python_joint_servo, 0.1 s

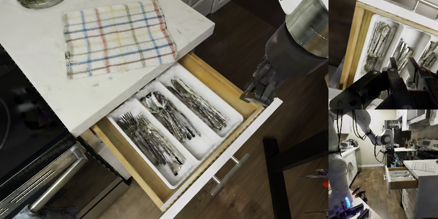R joints -5 -2 -3 -134 -5 140 22, 527 -84 75, 12 -7 -99, 43 90 -2, 22. Camera 685 143 429, 2 -45 -89, -100 -5 0
arm.servo_j([-0.094, -0.041, -0.046, -2.347, -0.090, 2.448, 0.378])
arm.gripper.move(0.022)

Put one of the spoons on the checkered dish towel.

arm.servo_j([-0.101, 0.149, -0.050, -2.192, -0.077, 2.463, 0.510])
